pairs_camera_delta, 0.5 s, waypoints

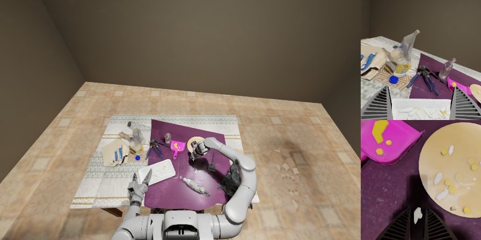R 118 340 1372, -13 46 88, 90 -31 30, 25. L -272 383 1110, -3 -49 87, 95 -29 -13, 119. Camera 1289, 3 -64 -77

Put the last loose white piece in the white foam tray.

R: position x=+0 y=+5 z=+2 rotation rx=-0.1 ry=+0.2 rz=+0.0 grip=-5 | L: grip=+1
